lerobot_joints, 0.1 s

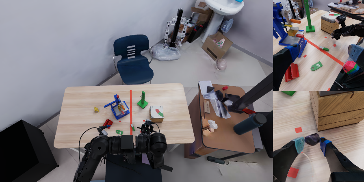R joints -20 3 -16 85 12 -29 -10, 249 -145 41, 73 -20 -66, -26 -97 0, 29. L joints 61 -31 -21 118 -4 -43 -29, 145 123 232, 62 -75 -24, -77 -63 -4, 94. Camera -178 -35 1368, 50 -1 -87, -3 -100 0
{"right_j1.pos": -19.7, "right_j2.pos": 3.4, "right_j3.pos": -16.3, "right_j4.pos": 84.7, "right_j5.pos": 12.5, "right_j6.pos": -29.5, "right_j7.pos": -10.0, "right_grip.pos": 31, "left_j1.pos": 61.0, "left_j2.pos": -30.6, "left_j3.pos": -20.6, "left_j4.pos": 117.6, "left_j5.pos": -3.7, "left_j6.pos": -42.6, "left_j7.pos": -28.6, "left_grip.pos": 100}

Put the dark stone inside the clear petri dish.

{"right_j1.pos": -24.3, "right_j2.pos": 8.7, "right_j3.pos": -20.4, "right_j4.pos": 88.7, "right_j5.pos": 11.0, "right_j6.pos": -22.9, "right_j7.pos": -10.2, "right_grip.pos": 0, "left_j1.pos": 61.0, "left_j2.pos": -30.6, "left_j3.pos": -20.6, "left_j4.pos": 117.6, "left_j5.pos": -3.7, "left_j6.pos": -42.6, "left_j7.pos": -28.6, "left_grip.pos": 100}
